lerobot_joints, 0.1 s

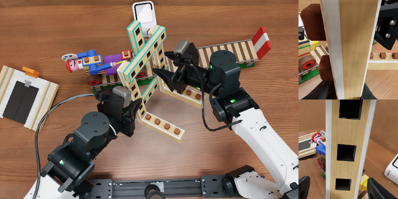R joints 21 73 48 6 -36 -7, 334 -17 282, 52 82 -25, 83 -55 -7, 57. L joints -38 41 35 -15 -1 -17, 232 61 267, 73 -58 -36, -52 -81 27, 27. Camera 22 33 910, 31 -2 -95, -3 -100 1
{"right_j1.pos": 20.9, "right_j2.pos": 73.4, "right_j3.pos": 47.6, "right_j4.pos": 6.3, "right_j5.pos": -35.9, "right_j6.pos": -6.9, "right_grip.pos": 55, "left_j1.pos": -38.2, "left_j2.pos": 41.3, "left_j3.pos": 34.7, "left_j4.pos": -15.2, "left_j5.pos": -1.2, "left_j6.pos": -16.9, "left_grip.pos": 26}

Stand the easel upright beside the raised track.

{"right_j1.pos": 20.9, "right_j2.pos": 73.6, "right_j3.pos": 46.4, "right_j4.pos": 5.3, "right_j5.pos": -34.9, "right_j6.pos": -8.4, "right_grip.pos": 56, "left_j1.pos": -38.1, "left_j2.pos": 40.4, "left_j3.pos": 35.4, "left_j4.pos": -14.5, "left_j5.pos": -1.0, "left_j6.pos": -17.2, "left_grip.pos": 0}
